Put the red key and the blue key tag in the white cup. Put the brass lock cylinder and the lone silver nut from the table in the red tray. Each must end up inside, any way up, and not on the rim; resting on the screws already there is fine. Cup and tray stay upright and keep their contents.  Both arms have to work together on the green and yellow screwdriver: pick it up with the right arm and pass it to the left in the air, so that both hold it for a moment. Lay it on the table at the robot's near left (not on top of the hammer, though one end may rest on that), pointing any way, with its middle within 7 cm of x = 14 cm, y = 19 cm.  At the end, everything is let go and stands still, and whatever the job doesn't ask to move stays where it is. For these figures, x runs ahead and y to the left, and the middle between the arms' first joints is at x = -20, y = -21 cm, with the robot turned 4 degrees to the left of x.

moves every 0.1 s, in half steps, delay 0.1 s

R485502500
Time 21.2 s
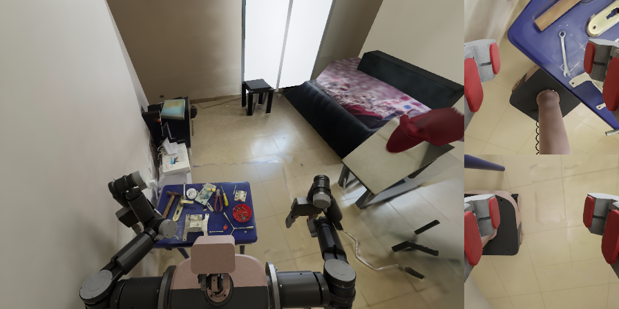C549 R592773354499600497600501504105e614719333 L384771350502600502573497568105e413713328

R475506499 L497498503
R443512498500494500500e492488509 L497498503
R416516500502492499500e483484513
R408518499501492498500
R396520500502490499500
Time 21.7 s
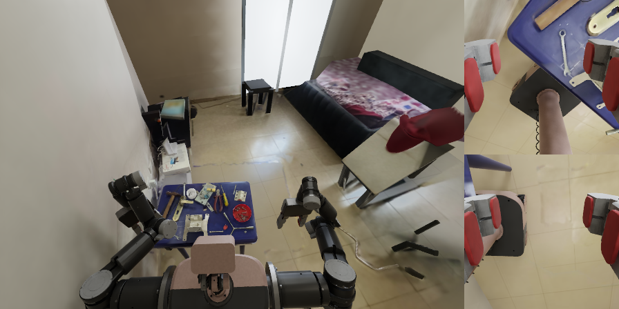C549 R574776354499600498600501507106e607718336 L384771350502600501573498568106e413713328

R391520500502490499500
R391520500500492500500e427492516
R391520500500492500500e426490510
R394520501501492498500
R398518500502492499500
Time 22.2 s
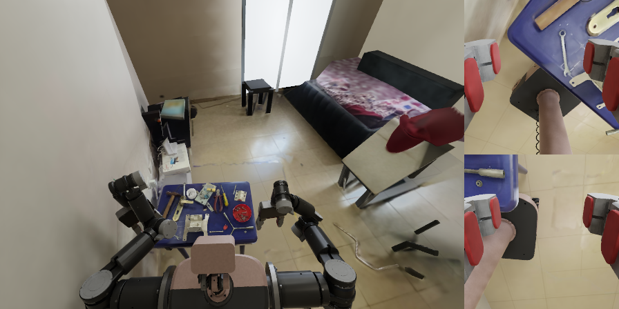C549 R544781355499600499599501513106e589717339 L384771350502600501573498568106e413713328

R404518500502492499500
R435514499499494498500
R461508497499496498500
R485504500e477510492
Re488514493
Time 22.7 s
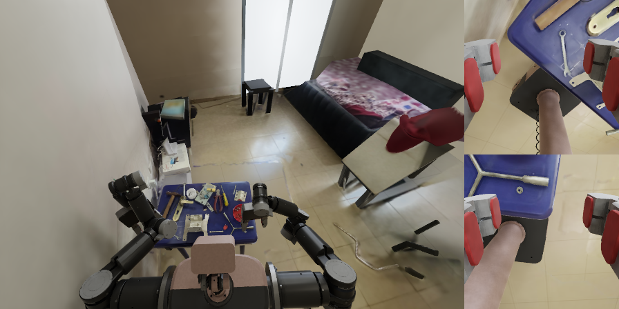C549 R528783356498600501599501516106e575715339 L384771350502600501574498568106e413713328

R503504495
R503502497
R504502499
R504502499
hold
R496512499500500500460
R487524500500500500460
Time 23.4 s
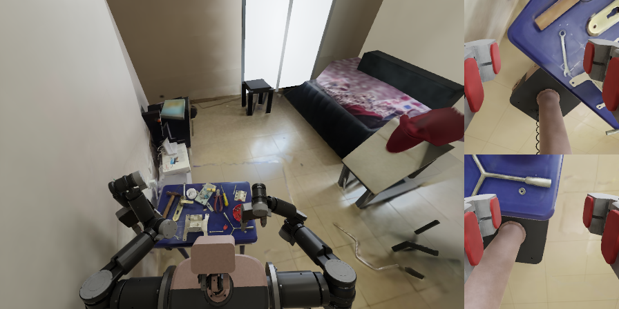C549 R528784356499600500599501516084e573717338 L384771350502600501574498568106e413713328

R474550495500504500466
R461572495500506500465
R463578495500504500500e472552475
R469578493500504500507e471552473
R481556491
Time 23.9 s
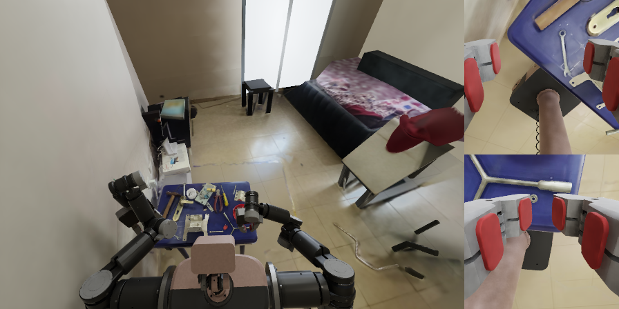C549 R520801355499600501599501512029e570725334 L384771350502600501574498568106e413713328

R494534495
R500520500499500498506
R502514499e488518487
R500508500e490518488
R497504497499500502506
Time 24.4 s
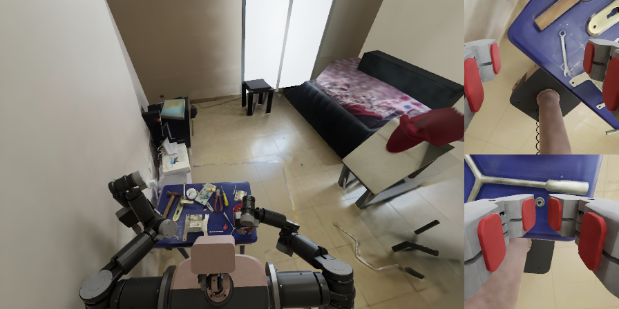C549 R518807355499600501599501512027e568730332 L384771350502600501574498568106e413713328

hold
hold
R499500498500500500505
R499502498
R499502498
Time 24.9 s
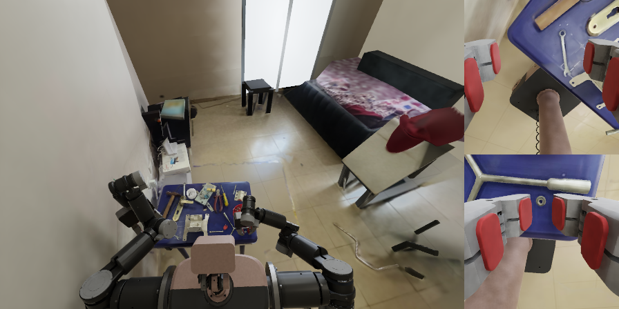C549 R518807355498600500599502512027e568731331 L384771350502600501574498568106e413713328

R501502498
Re488512489
R499502498e486512488
R496504495
R498504499
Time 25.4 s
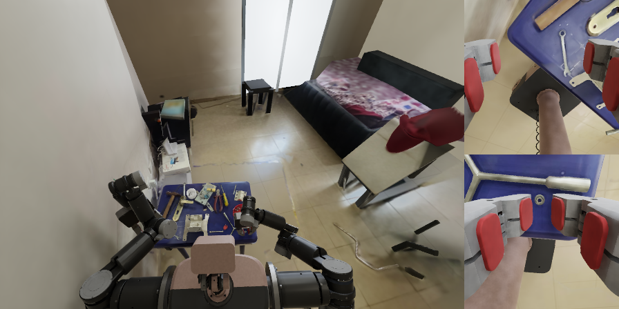C549 R519808354498600500599501512030e567733330 L384771350502600501574498568106e413713328

hold
R500502500
hold
R500502500
R500504500
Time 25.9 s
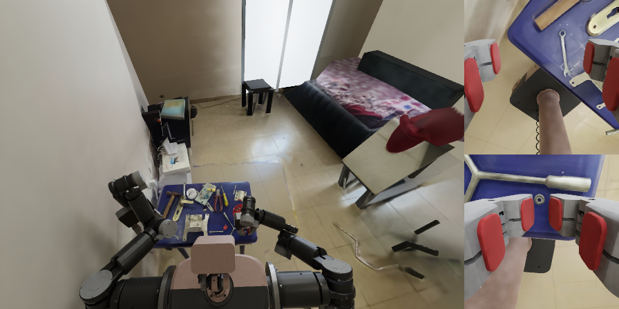C549 R519808354499600500599501512026e566733329 L384771350502600501574498568106e413713328

Re491508492
R500502500e491508492
R497504497
hold
hold
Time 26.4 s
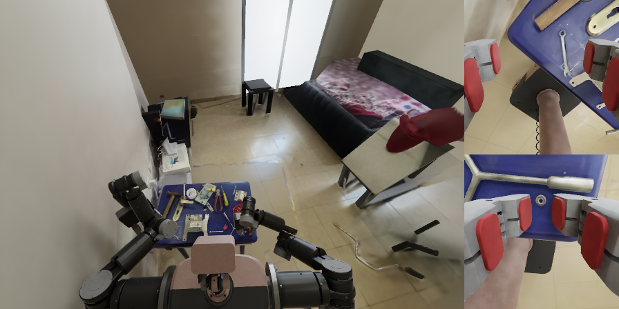C549 R518809354498600500599502512026e566735328 L384771350502600501574498568106e413713328

R500502500
R500504500500500500505
hold
hold
R500502500500500500505
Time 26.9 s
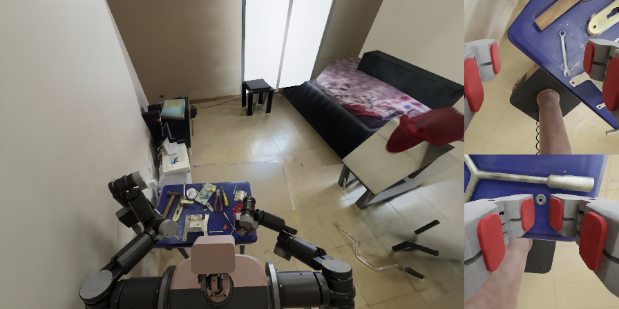C549 R518809354498600500599502512031e566735328 L384771350502600501574498568106e413713328

R500504500
hold
R500502500500500500505
R500504500
hold
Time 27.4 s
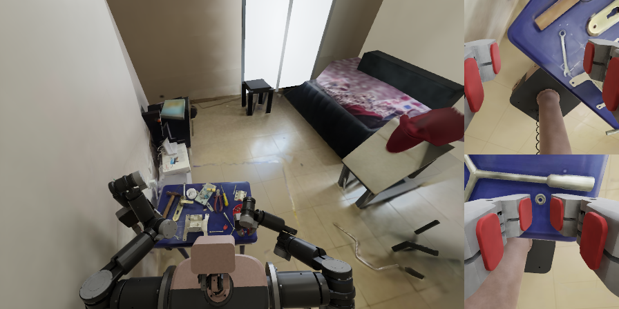C549 R518809354498600500599502512028e566735328 L384771350502600501574498568106e413713328

R500500500
hold
R500500500
R500498500
R499496498
hold
R500500500500500500492
R498504501500500500495
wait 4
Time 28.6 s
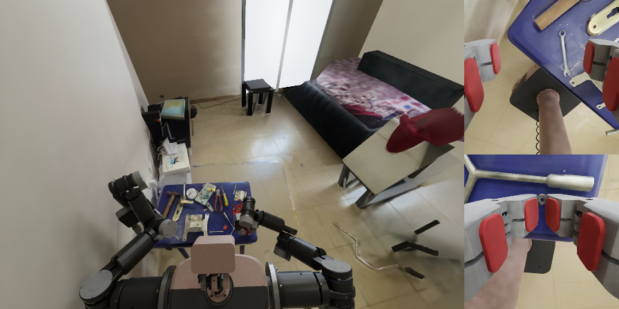C549 R519810354499600500599501512018e566735328 L384771350502600501574498568106e413713328

hold
hold
hold
hold
hold
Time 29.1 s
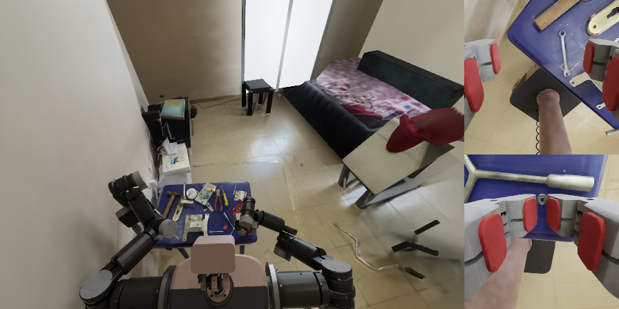C549 R519810354499600500599501512021e566735328 L384771350502600501574498568106e413713328

hold
hold
hold
hold
hold
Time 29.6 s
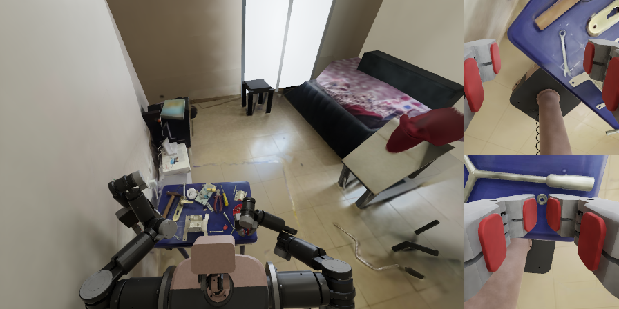C549 R519810354499600500599501512017e566735328 L384771350502600501574498568106e413713328

hold
hold
hold
hold
hold
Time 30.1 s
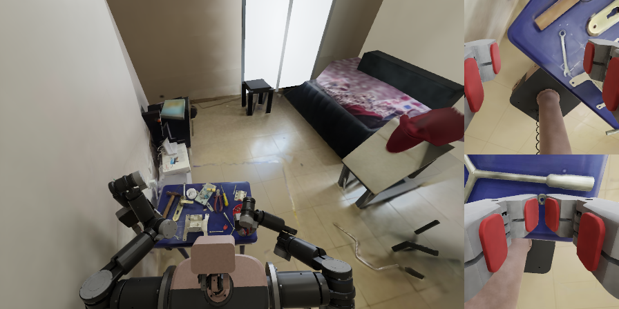C549 R519810354499600500599501512020e566735328 L384771350502600501574498568106e413713328

hold
hold
hold
hold
hold
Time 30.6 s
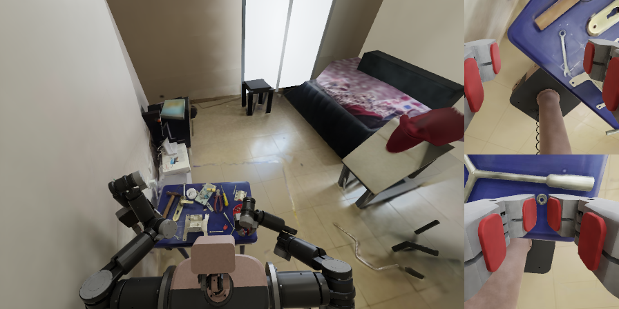C549 R519810354499600500599501512018e566735328 L384771350502600501574498568106e413713328

hold
R500502500
hold
hold
hold
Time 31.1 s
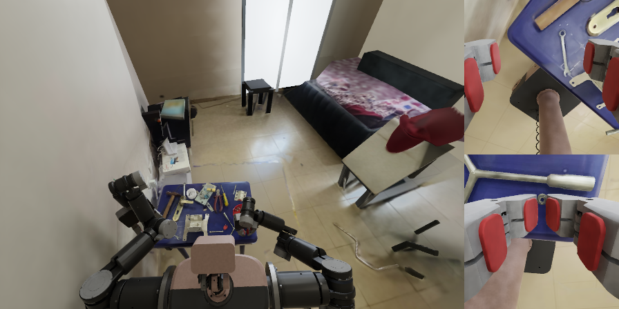C549 R518810354499600500599501512021e565735328 L384771350502600501574498568106e413713328

hold
hold
hold
R500500500500500500493
R500502500500500500494
hold
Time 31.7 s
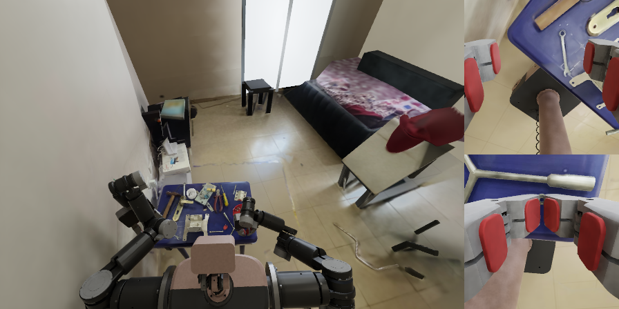C549 R518810354499600500599501512013e565735328 L384771350502600501574498568106e413713328

R500502500
hold
hold
hold
hold
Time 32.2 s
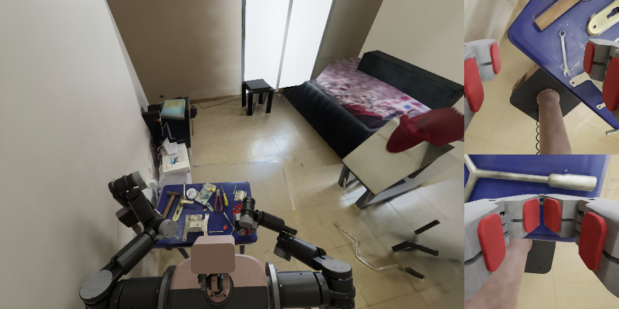C549 R518810354498600500599501512013e565735328 L384771350502600501574498568106e413713328

R500484500
R500470500
R498462513
R493456525
R487470554
R481488577
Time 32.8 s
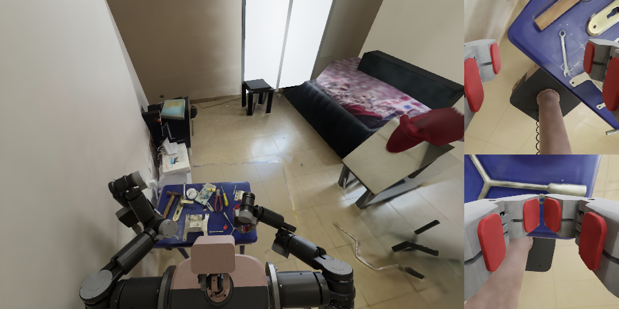C549 R517802359499600500599501513013e563727331 L384771350502600501574498568106e413713328

R489494562
R494494542
R498498520
R499498504
Re506494505
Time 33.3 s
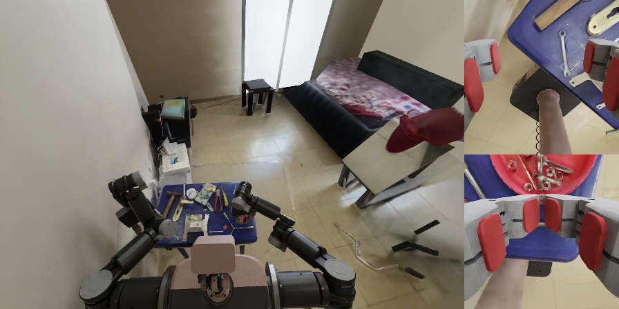C549 R515801370499600500599501512013e560717333 L384771350502600501574498568106e413713328

Re506494505
hold
hold
hold
hold
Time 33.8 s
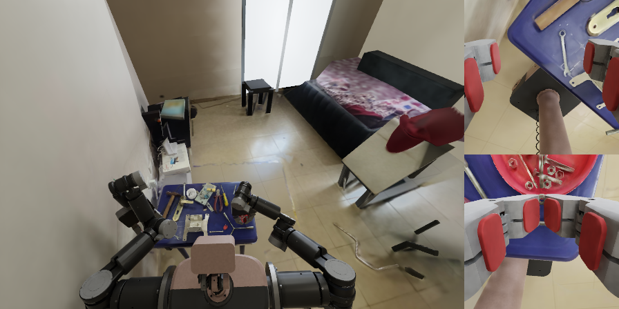C549 R515801369499600500599501512013e560717333 L384771350502600501574498568106e413713328

hold
hold
hold
R495500518506494500500
R488502537511488503500
R482506558518480503500
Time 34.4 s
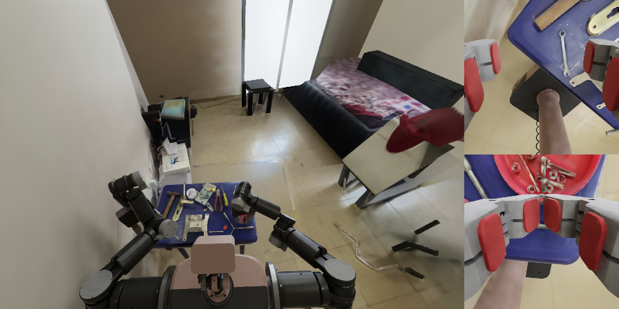C549 R513801373498600504599502517013e561717333 L384771350502600501574498568106e413713328

R478512572524474503500
R484514551518482503500
R491514526509490502500
R497508511502494501500
hold
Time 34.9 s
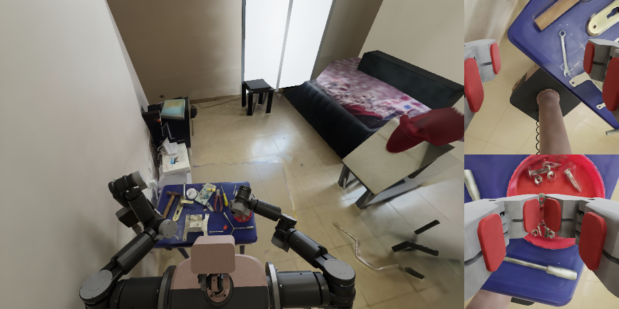C549 R510804384494598517595501531013e563719334 L384771350502600501574498568106e413713328

hold
hold
hold
R500498500500500500512
R500498500500500500512
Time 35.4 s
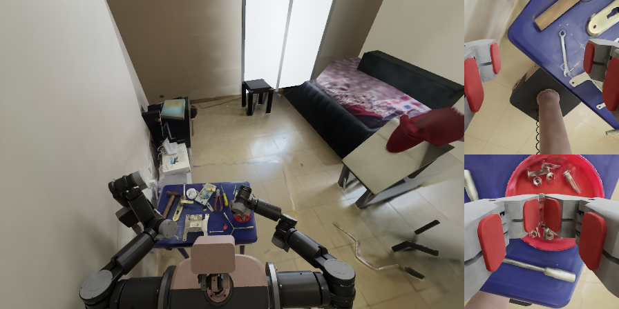C549 R510804384494598516595501531021e563719334 L384771350502600501574498568106e413713328

R500490500
R500480500
R498486501
R500496500
hold
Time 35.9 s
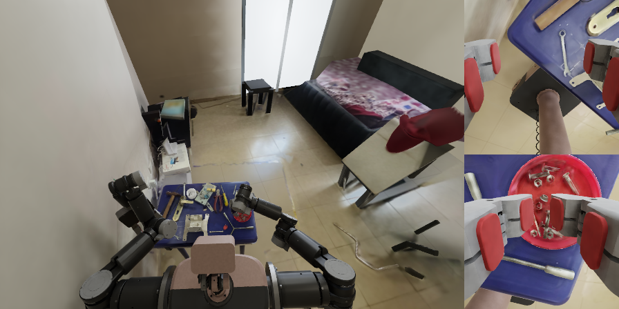C549 R510802385493598516595501531025e563718334 L384771350502600501574498568106e413713328

hold
hold
hold
hold
hold
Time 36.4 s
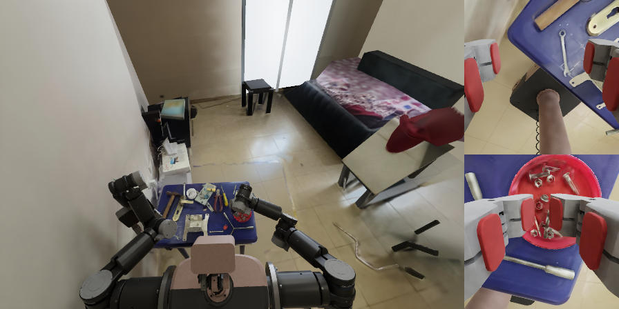C549 R510801385493598516595501531023e563718334 L384771350502600501574498568106e413713328

hold
hold
hold
hold
hold
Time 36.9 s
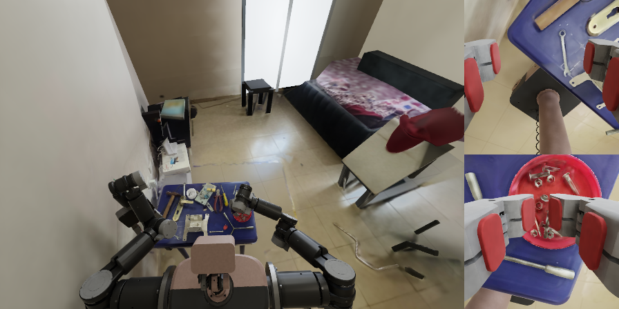C549 R510801385493598516595501531025e563718334 L384771350502600501574498568106e413713328

R500484500502500499540
R500470500502500499540
R487460512509500503520
R473452523519502507506
R456468534535502510500
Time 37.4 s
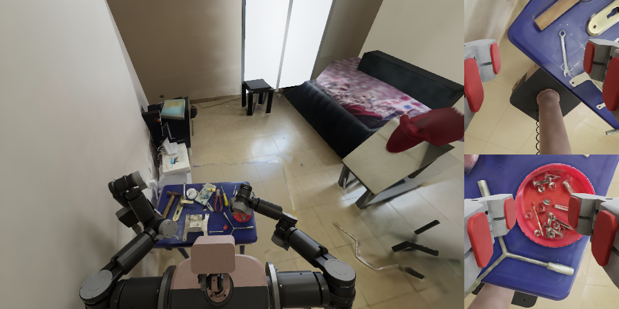C549 R506793387491597524595501531070e563721332 L384771350502600501574498568106e413713328

R444488542546500513500
R439498541548498515500e494612447
R438498544548498515500e461640399
R437502534544500516500
R442506530540502515500
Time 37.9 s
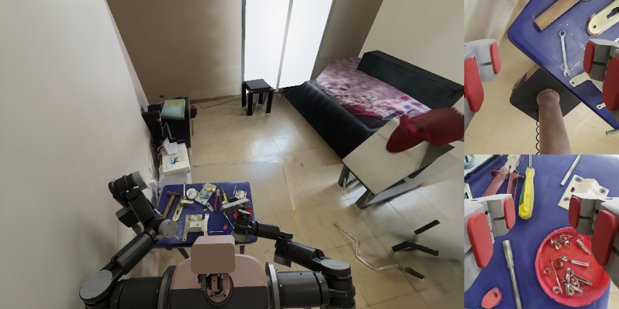C549 R492789401480574564595500530068e560742320 L384771350502600501574498568106e413713328

R460506520528502510500
R478508509516500506500
R491504505507500502500
R498504501
hold
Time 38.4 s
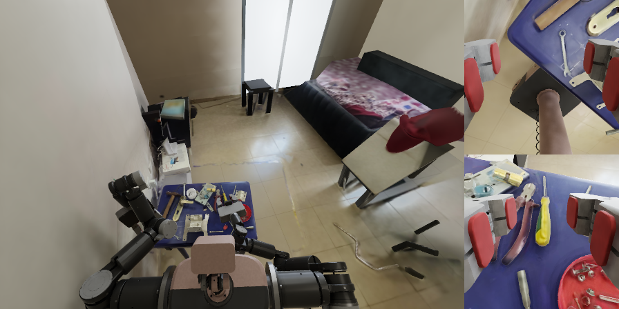C549 R486789404477563574595500530072e557754304 L384771350502600501574498568106e413713328

hold
hold
R500500500500500500505
hold
hold
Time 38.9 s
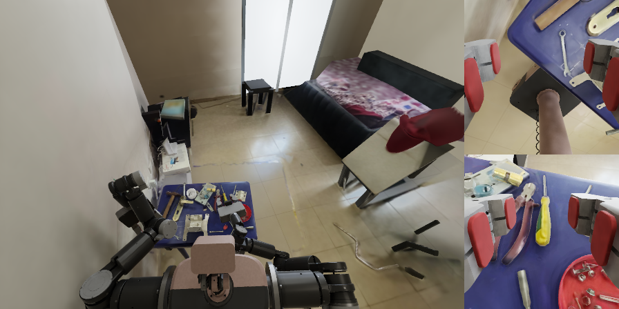C549 R486789404477563574595500530067e557754304 L384771350502600501574498568106e413713328

R500500500500500500505
hold
hold
hold
hold
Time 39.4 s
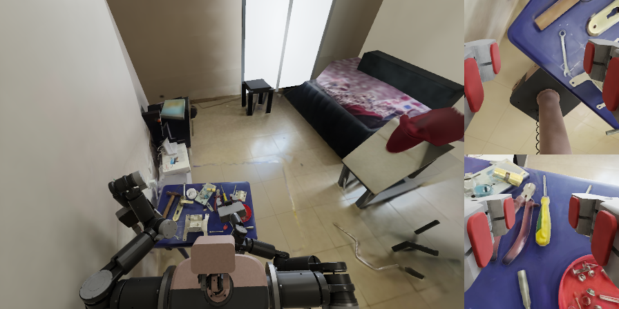C549 R486789404477563574595500530071e557754304 L384771350502600501574498568106e413713328

hold
hold
hold
hold
R500500500500500500505
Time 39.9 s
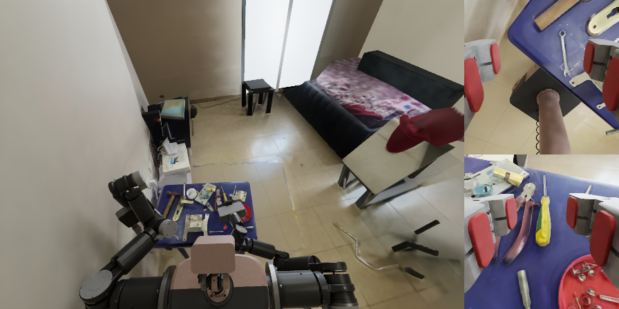C549 R486789404477563574595500530072e557754304 L384771350502600501574498568106e413713328

hold
hold
R502514508499504504477
R503528518498508507473
R505546524498510509500
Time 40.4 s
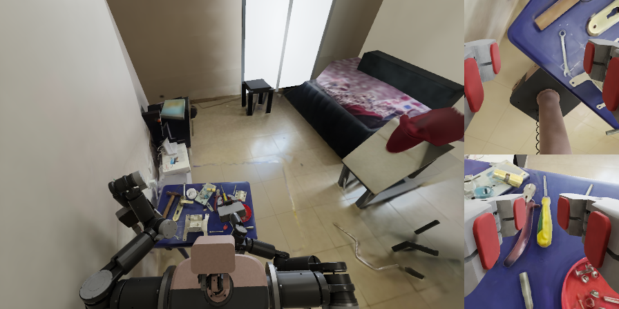C549 R486792405477563574596503527038e557755304 L384771350502600501574498568106e413713328

R504556526498510509507
R505548515497506503500
R504532505e497506484
R510520497500500500505e501514477
R515516489
